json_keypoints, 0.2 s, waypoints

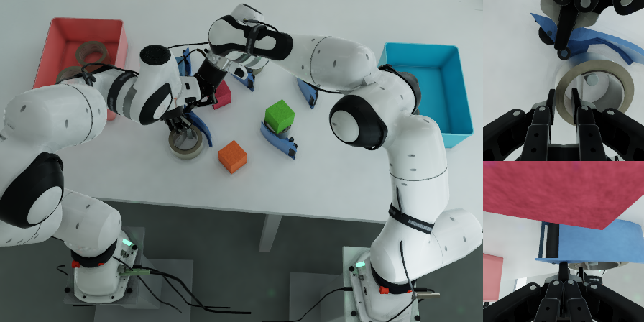R 399 197 73, -55 50 -67, -67 -74 -1, 0. L 336 229 63, -1 -1 -100, -45 -89 2, 22. Camera -246 -4 1195, 40 2 -92, 8 -100 1
{"right": {"points": [465.2, 137.4, 152.9, 405.8, 204.8, 72.7, 392.4, 189.8, 72.6]}, "left": {"points": [337.9, 230.3, 182.8, 326.8, 210.3, 63.2, 345.6, 247.8, 62.5]}}

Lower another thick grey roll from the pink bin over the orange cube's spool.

{"right": {"points": [487.7, 111.1, 197.1, 434.0, 177.7, 111.1, 412.4, 150.0, 110.3]}, "left": {"points": [336.3, 204.1, 247.5, 334.5, 179.8, 128.2, 354.6, 216.2, 127.7]}}
